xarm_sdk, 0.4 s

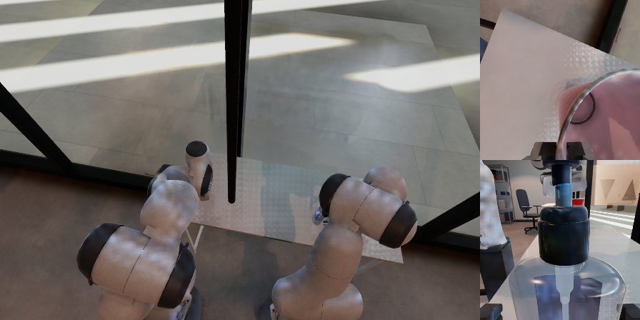R 351 -359 87, 5 94 -34, 100 -6 -1, 78. L 414 164 141, 14 3 -99, 96 26 14, 7. Camera -121 -13 1094, 57 3 -82, 9 -100 3
right.set_servo_cartesian([350.5, -359.5, 86.9, -177.6, -70.0, 84.3])
right.set_gripper_position(845)
left.set_servo_cartesian([414.3, 164.0, 140.8, 172.0, 0.4, 105.0])
left.set_gripper_position(73)

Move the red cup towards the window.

right.set_servo_cartesian([349.0, -423.1, 116.1, -178.8, -70.1, 85.4])
right.set_gripper_position(850)
left.set_servo_cartesian([461.0, 184.0, 131.6, 173.1, 0.2, 104.8])
left.set_gripper_position(24)
